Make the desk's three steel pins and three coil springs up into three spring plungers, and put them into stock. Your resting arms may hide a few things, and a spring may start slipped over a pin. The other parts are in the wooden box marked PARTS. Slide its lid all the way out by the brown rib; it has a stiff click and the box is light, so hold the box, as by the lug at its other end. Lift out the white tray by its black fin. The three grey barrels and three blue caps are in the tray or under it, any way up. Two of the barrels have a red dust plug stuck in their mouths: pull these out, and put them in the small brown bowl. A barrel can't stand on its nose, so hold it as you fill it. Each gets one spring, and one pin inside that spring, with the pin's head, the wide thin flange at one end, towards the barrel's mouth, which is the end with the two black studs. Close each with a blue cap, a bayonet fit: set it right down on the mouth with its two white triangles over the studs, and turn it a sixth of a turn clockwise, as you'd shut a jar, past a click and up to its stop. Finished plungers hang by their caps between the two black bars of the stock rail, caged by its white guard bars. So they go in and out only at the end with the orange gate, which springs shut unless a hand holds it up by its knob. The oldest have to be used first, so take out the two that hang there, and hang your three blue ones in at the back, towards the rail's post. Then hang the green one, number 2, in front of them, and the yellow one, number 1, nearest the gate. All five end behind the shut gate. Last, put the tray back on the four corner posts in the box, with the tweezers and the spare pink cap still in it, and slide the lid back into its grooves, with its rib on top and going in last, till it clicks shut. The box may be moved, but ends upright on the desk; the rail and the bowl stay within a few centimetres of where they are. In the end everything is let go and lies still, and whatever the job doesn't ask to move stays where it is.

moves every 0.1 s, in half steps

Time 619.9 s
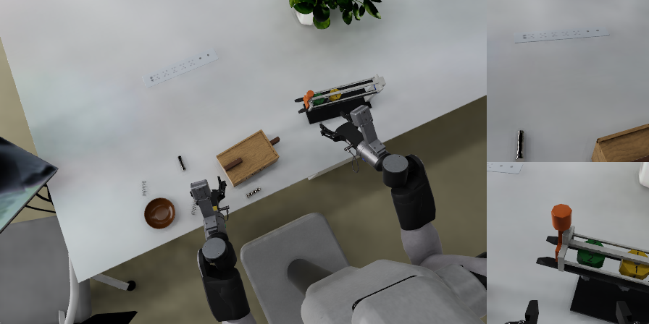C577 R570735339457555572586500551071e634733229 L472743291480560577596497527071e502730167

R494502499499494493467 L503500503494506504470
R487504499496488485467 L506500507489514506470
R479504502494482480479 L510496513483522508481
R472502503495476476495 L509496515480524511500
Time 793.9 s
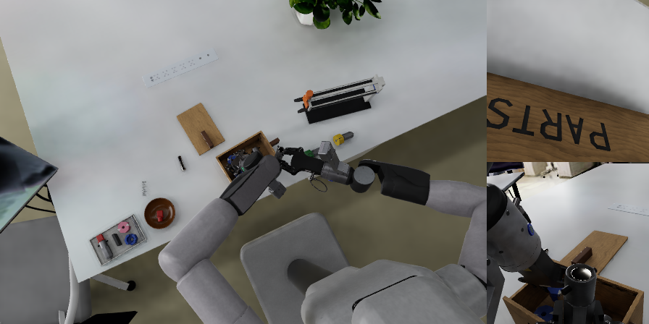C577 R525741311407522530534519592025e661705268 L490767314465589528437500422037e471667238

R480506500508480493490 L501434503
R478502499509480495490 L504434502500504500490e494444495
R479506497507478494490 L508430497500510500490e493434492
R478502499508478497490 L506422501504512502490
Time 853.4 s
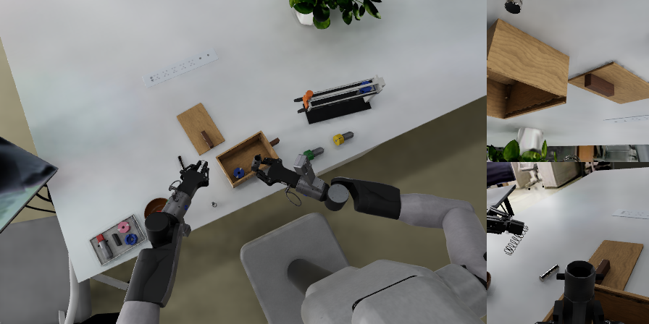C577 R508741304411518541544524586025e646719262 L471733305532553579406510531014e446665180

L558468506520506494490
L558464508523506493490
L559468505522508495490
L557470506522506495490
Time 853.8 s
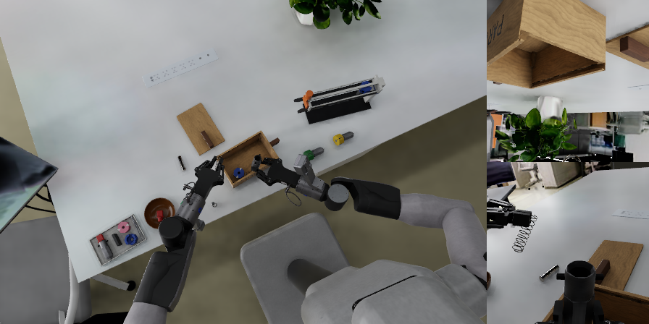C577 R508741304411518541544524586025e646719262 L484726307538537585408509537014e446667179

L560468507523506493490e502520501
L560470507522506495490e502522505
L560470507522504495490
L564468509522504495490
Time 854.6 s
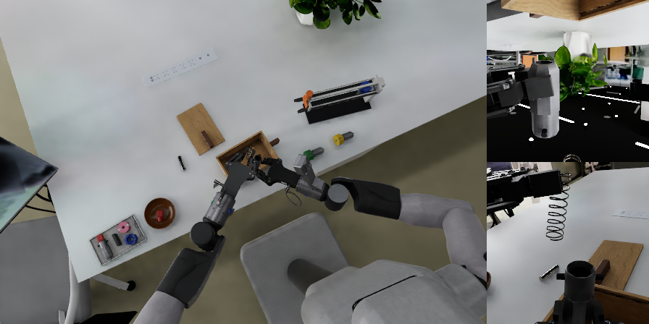C577 R508741304411518541544524586025e646719262 L507713310545506589411503545014e446673185

L532484506512502497490
L527486503510502498490
L516490503507500499490
L512502499
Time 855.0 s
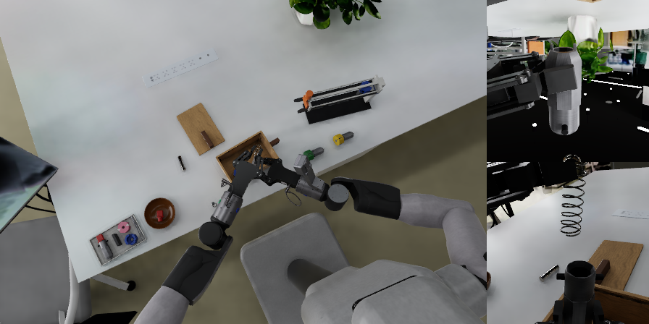C577 R508741304411518541544524586025e646719262 L511711310545500589411502545014e447674187

L507510499504500500490
L507512499
L505518498502500501490
L503516497504502500490
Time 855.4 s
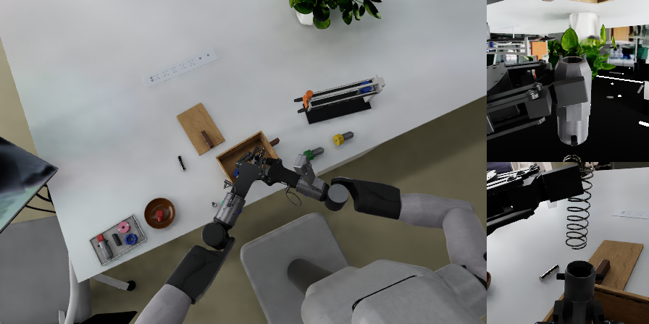C577 R508741304411518541544524586025e646719262 L513713310546497589411501546014e447676188

L503514499
L503510499
hold
hold
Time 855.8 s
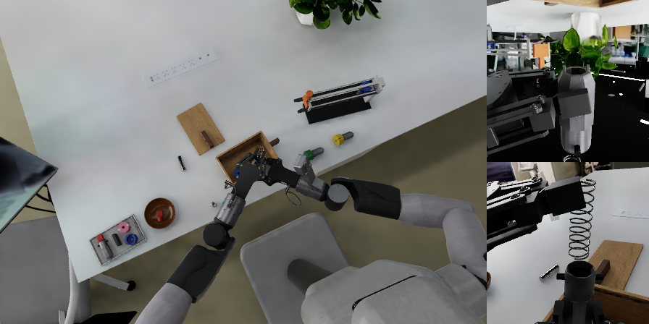C577 R508741304411518541544524586025e646719262 L513714310546497589411501546014e448677189

hold
L497506501
L495510502
L495514502
L497514501
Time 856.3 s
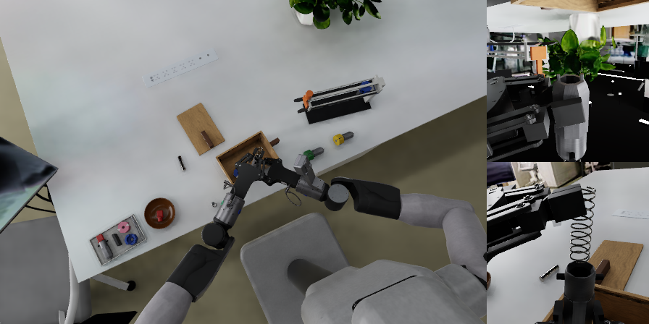C577 R508741304411518541544524586025e646719262 L513715310546497589411501546014e448678190

L498514499
L498514499
L499514497
L501510498
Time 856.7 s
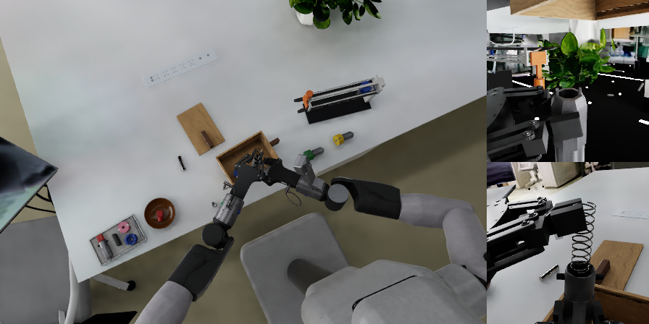C577 R508741304411518541544524586025e646719262 L512718310546497589411501546014e448679190

L501510498
L499512497
L497514497
L497516497
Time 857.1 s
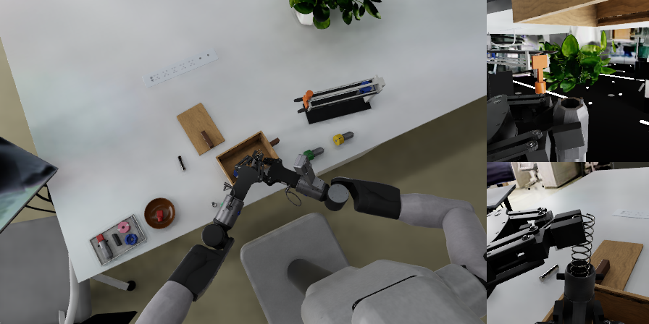C577 R508741304411518541544524586025e646719262 L512720309546496589411501546014e448680190

L497516497
L496514498
L498514499
L499514497
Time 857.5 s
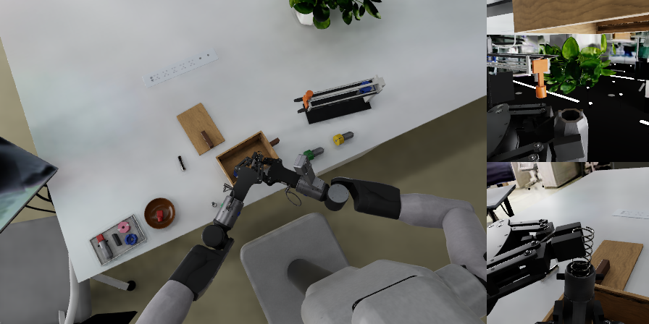C577 R508741304411518541544524586025e646719262 L512723309546496589411501546014e448680191

L497514497
L498508499
hold
hold
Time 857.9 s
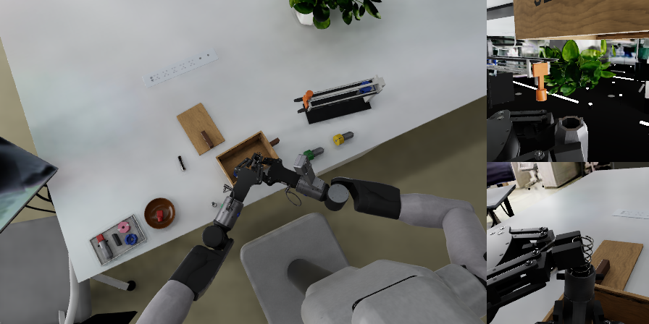C577 R508741304411518541544524586025e646719262 L512724308546497589411501546014e449681191

hold
L498500499500500500521
L498500499500500500521
L500500500500500500516
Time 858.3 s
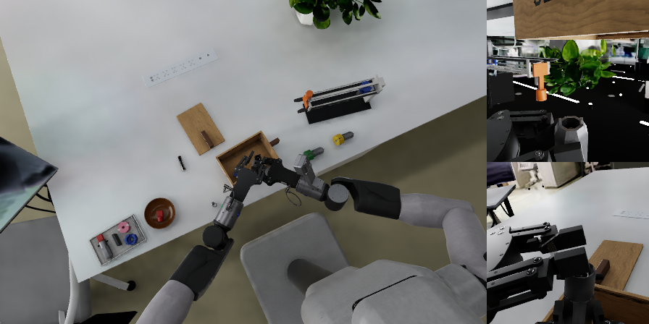C577 R508741304411518541544524586025e646719262 L512724308546497589411501546032e449681191

hold
L498500499
L498500499
hold
L486488478
L474476455
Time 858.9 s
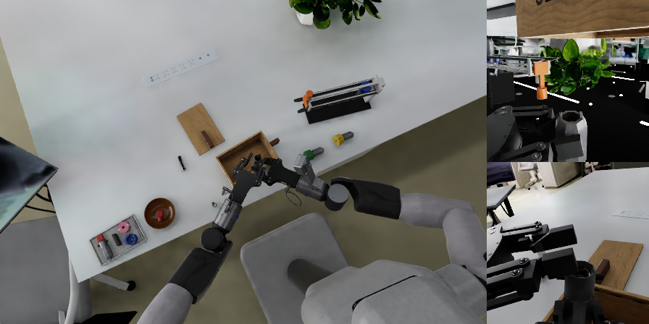C577 R508741304411518541544524586025e646719262 L510723305546497589411501546033e448680188

L466482450490500489500
L466492454482502477500
L468506468479502473500
L474516480477502472500
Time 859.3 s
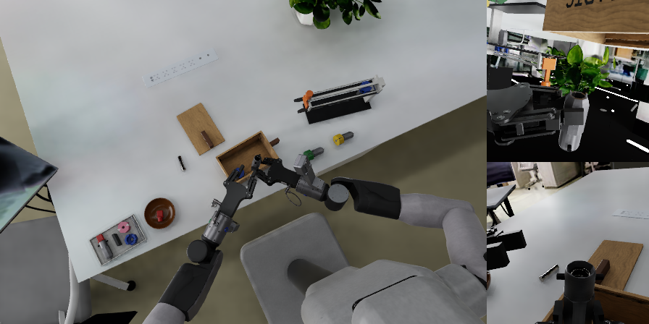C577 R508741304411518541544524586025e646719262 L505722298547500588413519546033e447675179

L477520483477502472500
L475520482476502474500
L473520481476502474500
L472520483477500472500
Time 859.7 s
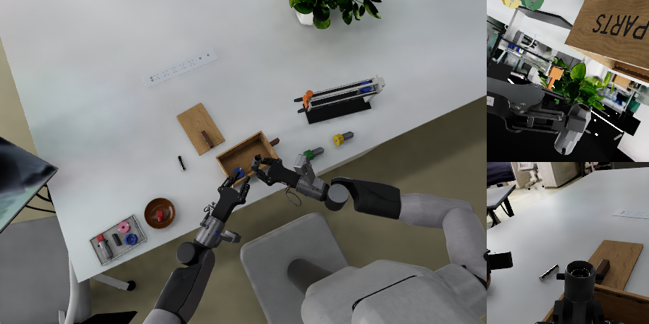C577 R508741304411518541544524586025e646719262 L500727293550506587422548541033e447674176

L474520484475500472500
L475520482475500473500
L472518483476498474500
L474518484476498474500
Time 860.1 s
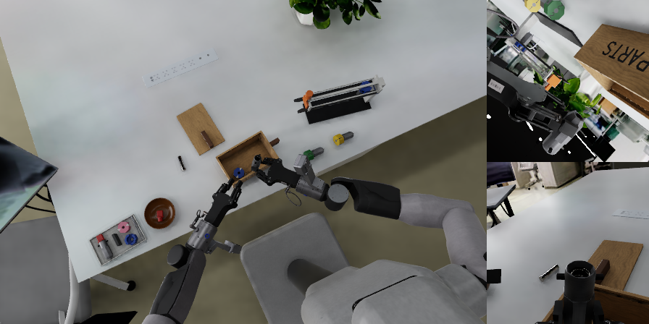C577 R508741304411518541544524586025e646719262 L495732290551511585435570530033e447673173

L474520484475498473500
L474518484475498472500
L474518484477498472500
L475520482476498474500
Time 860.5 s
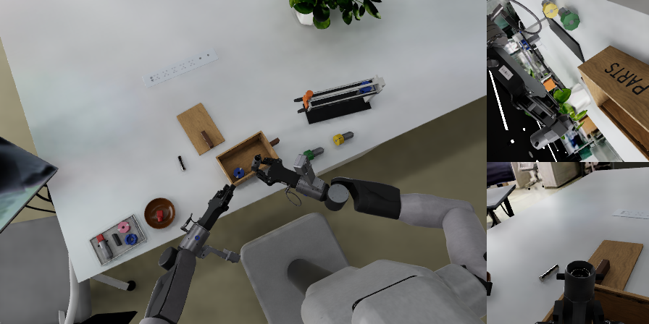C577 R508741304411518541544524586025e646719262 L491735287553515583449584517033e447672172

L473522481475496473500
L473520481475496473500
L475520482474496475500
L474520484474496475500
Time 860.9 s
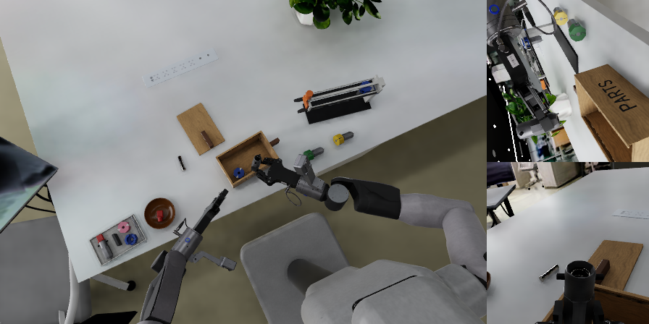C577 R508741304411518541544524586025e646719262 L486740283555520581467594498033e447672171

L474520484474494475500
L472520485474494475500e501506492
L474518484474494475500
L472520483474492475500
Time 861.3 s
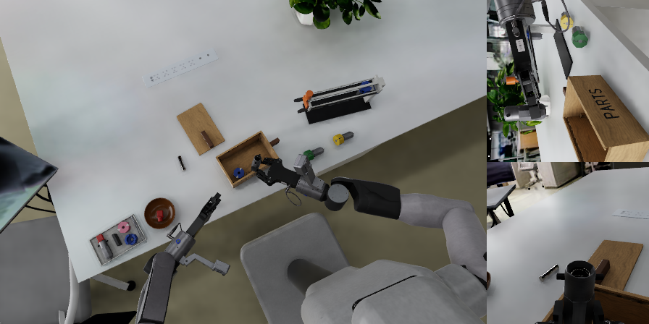C577 R508741304411518541544524586025e646719262 L481744279556526578489596476033e448673170

L475520482474494475500
L475520482474494475500
L475522482474492475500
L477522483474492475500
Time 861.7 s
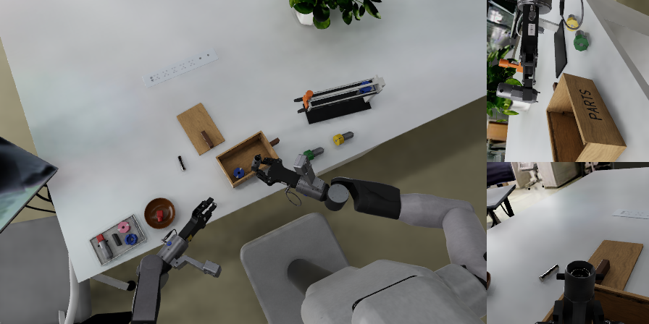C577 R508741304411518541544524586025e646719262 L476748275558530576509590457033e448673170

L477520483473492477500
L476520485473492477500
L476518485473492477500
L476518485473492477500
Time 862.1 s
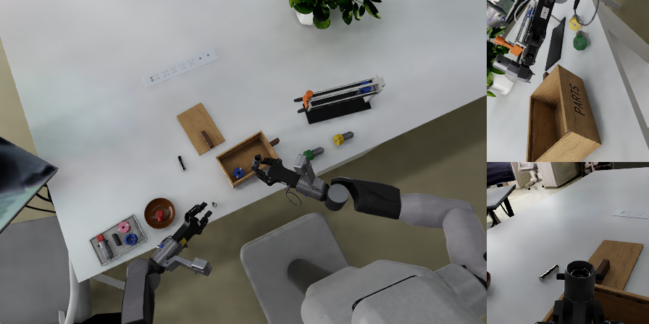C577 R508741304411518541544524586025e646719262 L472753271559535573526577442033e448673171

L476516485475492478500
L476518485475492478500
L477520483473490477500
L476520485472490479500
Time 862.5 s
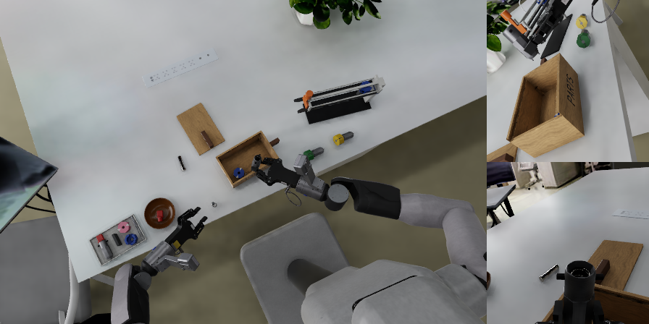C577 R508741304411518541544524586025e646719262 L467757268560539570543558431033e447673173

L476518485474492480500
L478516486474490480500e501508503
L479518484471490481500e503510499
L477520483472488479500
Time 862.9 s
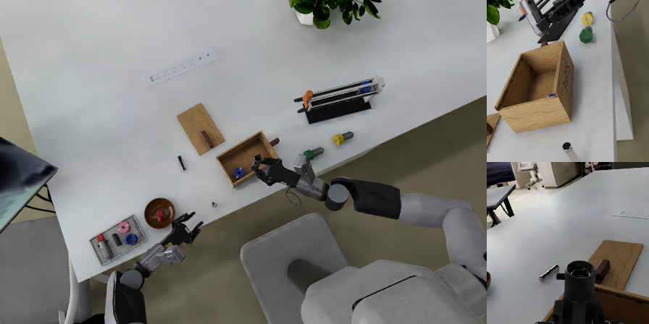C577 R508741304411518541544524586025e646719262 L462761264562544565558531424033e447674174

L476518485475488482500
L482516487480492487500
L484512491483494488500
L491508496490496493500
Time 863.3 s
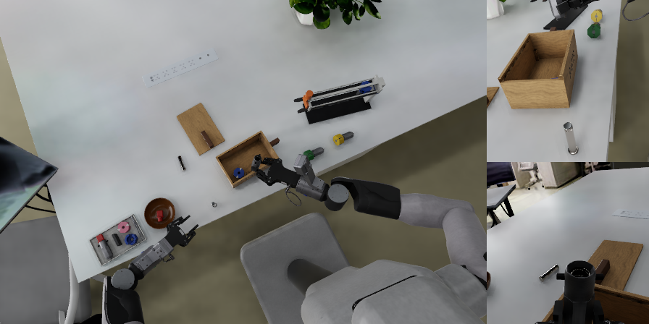C577 R508741304411518541544524586025e646719262 L458764261563546563564514425033e447675175

L495506496492496494500
L494506493491494491500
L490510493489494491500
L491510491488496492500
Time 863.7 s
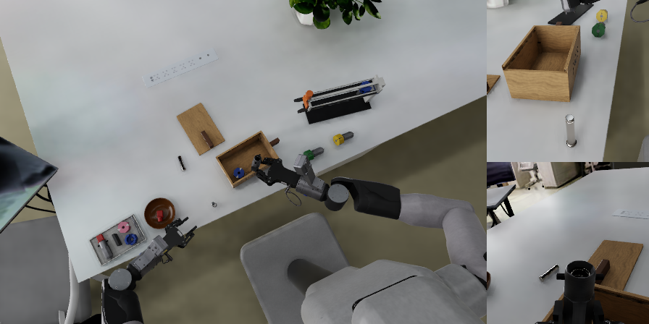C577 R508741304411518541544524586025e646719262 L457765260563547561568505427033e447676176

L492508494490496493500
L495504498495498496500
hold
hold
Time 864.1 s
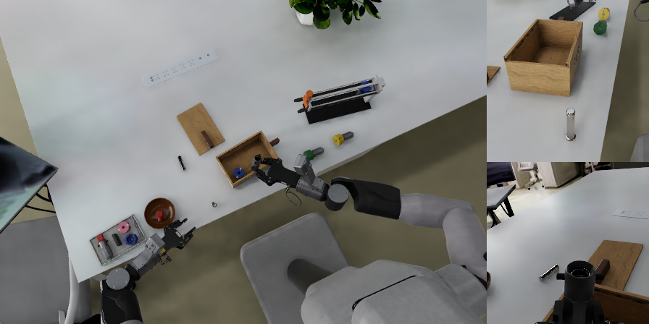C577 R508741304411518541544524586025e646719262 L456766259563548561569501427033e447676177

hold
hold
L519506517503500497500
L536514532505500494500
L549522542507500490500
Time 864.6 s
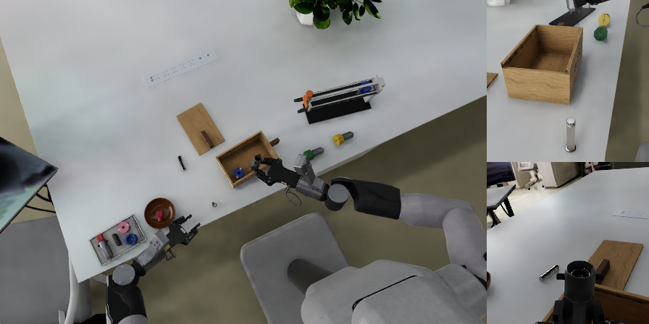C577 R508741304411518541544524586025e646719262 L461768263565544562569500427033e448679179

L550524544509500489500
L548522539509500491500
L542522534507500494500
L534518531504500495500
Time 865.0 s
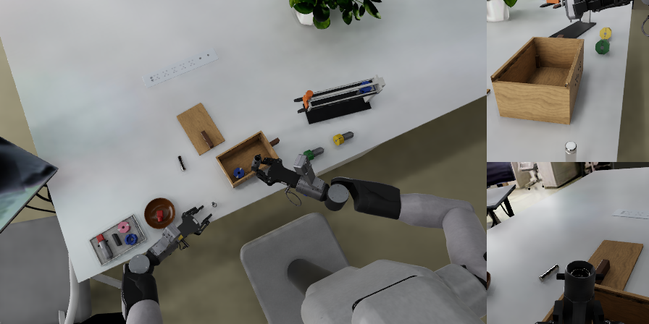C577 R508741304411518541544524586025e646719262 L470772271567537564569500427033e450685186

L529514528504500495500
L522510523
L516508518501498498500
L513506515e505514502
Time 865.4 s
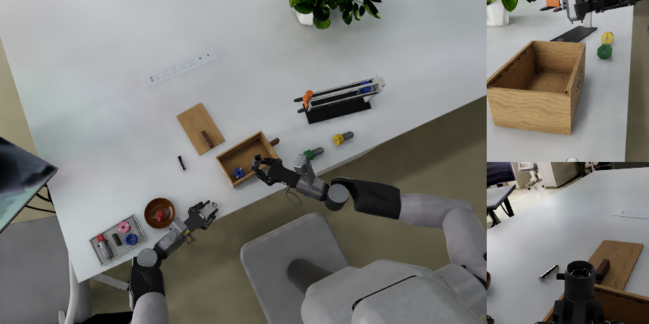C577 R508741304411518541544524586025e646719262 L474774275568535565569500428033e451688189

L512506512e506514501
L507502510
L507502508
L509504510
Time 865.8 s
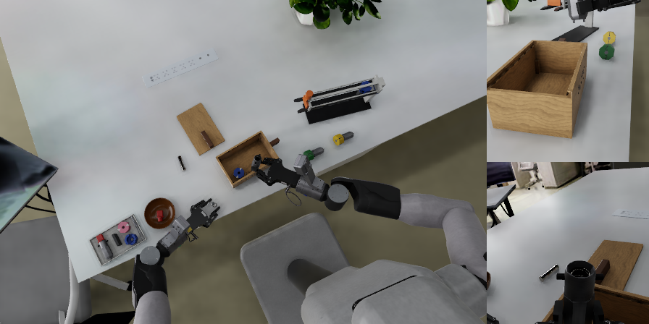C577 R508741304411518541544524586025e646719262 L476775277568534565569500428033e452690189

L512506512
L509504509
L503502503500500500467
L500500500500500500467
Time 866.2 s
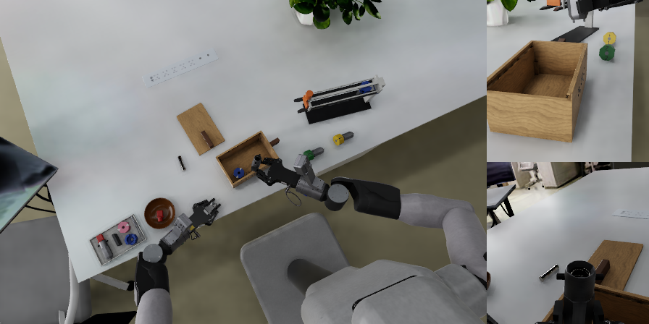C577 R508741304411518541544524586025e646719262 L477776278568534565569500428016e452691190

L500500500500500500480
L500500500500500500491
L500500500500500500491
L500500500500500500491
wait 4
L500476500
L500452500
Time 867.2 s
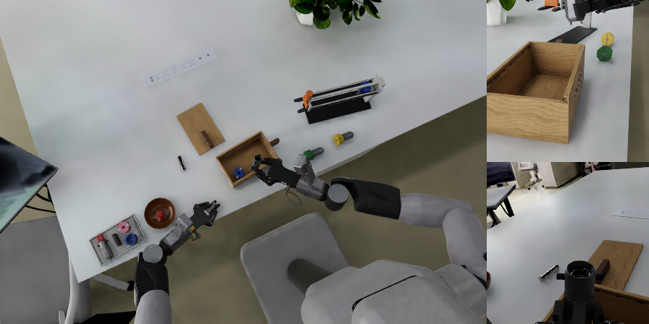C577 R508741304411518541544524586025e646719262 L478774278568535564569499428011e451689189

L504424515512502508490
L517410525520504513490
L530416531526506516490
L535430535530508520490
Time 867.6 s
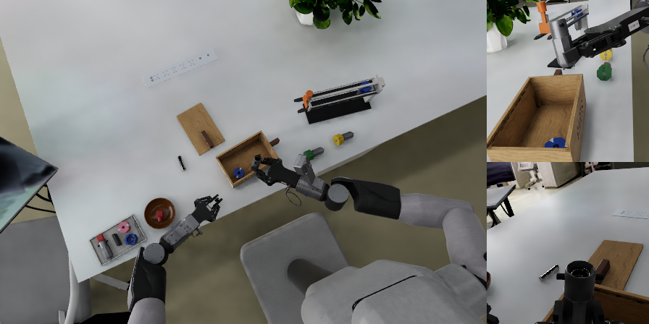C577 R508741304411518541544524586025e646719262 L481761281567533566566514426011e448681183

L538436537532508521490
L537436539532506521490
L536436538531506523490
L536436536531506523490e499496487
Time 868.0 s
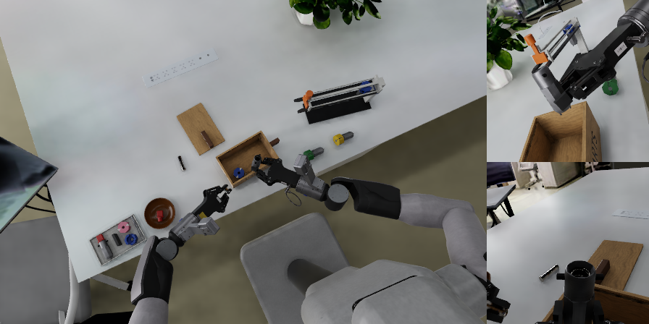C577 R508741304411518541544524586025e646719262 L490748289565529570556544430011e447678182

L536434538531506523490e500498489
L536438536530504522490
L539438535530504522490
L539434535530506522490
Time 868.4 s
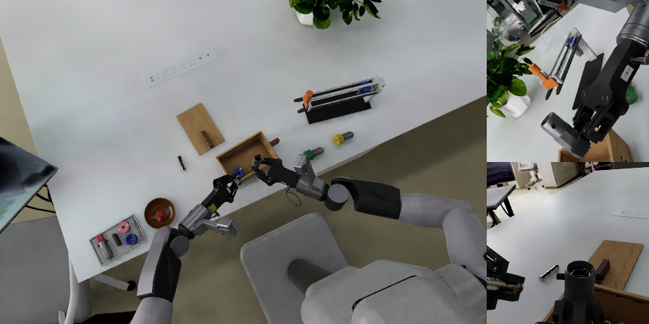C577 R508741304411518541544524586025e646719262 L498737296563526573543567440011e447677181

L536436536529506524490
L538436537531504525490
L537438534531504525490
L535444529531506525490
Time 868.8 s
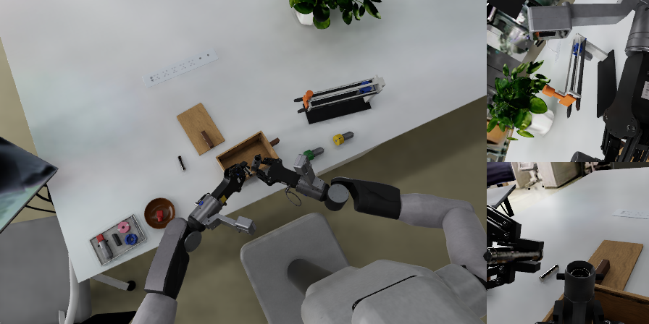C577 R508741304411518541544524586025e646719262 L505726302561522576526585454011e447676183

L530448526531504525490
L528454526529504524490
L525458522528504526490
L522462519528504526490
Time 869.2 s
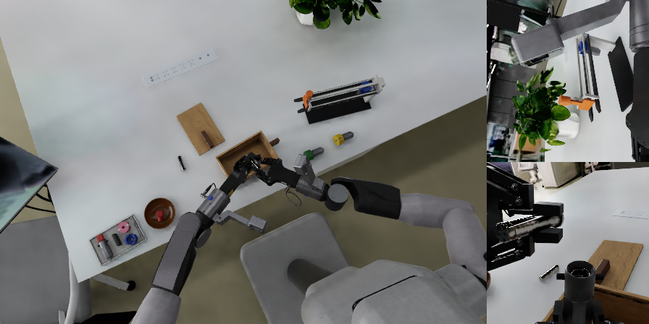C577 R508741304411518541544524586025e646719262 L509719307559518579507596472011e447676185

L519468515529504524490e503510503
L516472514528502526490e503512503
L512482508528500526490
L509484504528502526490
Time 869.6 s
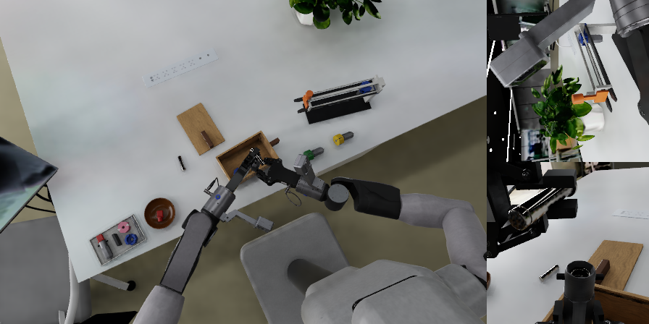C577 R508741304411518541544524586025e646719262 L512715309557514581489599491011e447678186

L507490503526502525490
L505492502526502525490
L508494501525500527490
L506494501525500527490
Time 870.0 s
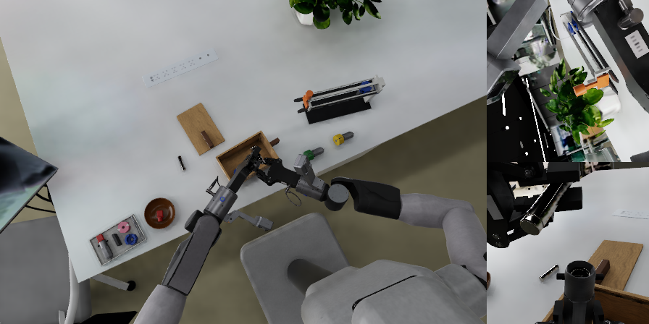C577 R508741304411518541544524586025e646719262 L512714310555509583466593512011e448678186

L509492500526502525490
L506494501525500527490
L506496501525498527490
L506494501525500527490
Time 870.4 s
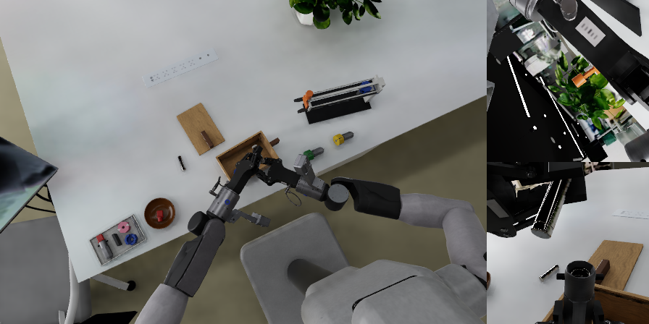C577 R508741304411518541544524586025e646719262 L513713311553504585447580529011e448679187

L508494501523500528490
L505492502523498528490
L505490502525498528490
L505492502525498528490
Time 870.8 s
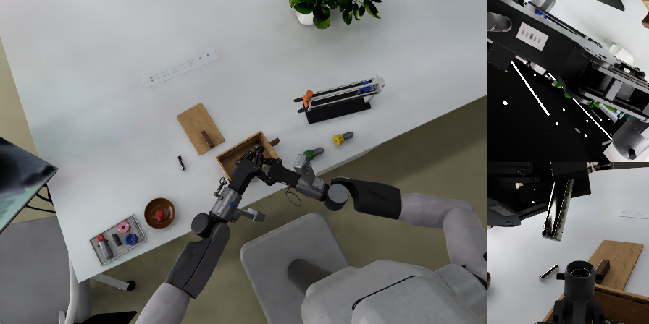C577 R508741304411518541544524586025e646719262 L513712311551501586431561540011e448679188

L505492502525496527490
L505492502525496527490e504510502
L506494501523498528490
L504494502523496528490
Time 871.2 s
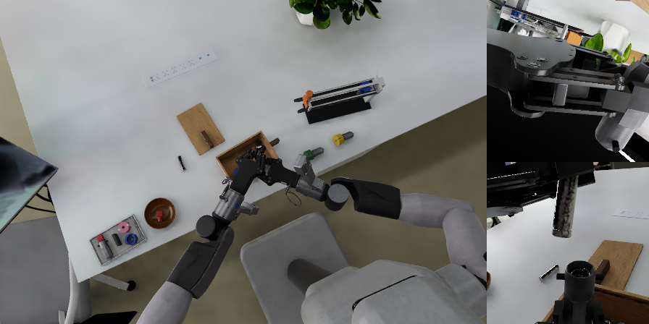C577 R508741304411518541544524586025e646719262 L514711312549495587420536547011e448680189

L503494503525494528490
L505496502523494528490
L505494502522494529490
L505494502522494529490
